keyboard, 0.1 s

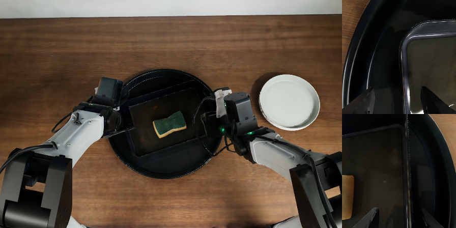R 119 858 336, -35 76 55, 93 23 29, 38. L -143 864 317, 10 95 28, 94 -18 28, 46. Camera 901, 1 93 37, 100 -1 0

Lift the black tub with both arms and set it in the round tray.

R> d4 r24 s4 L> a3 r25 s4 x1
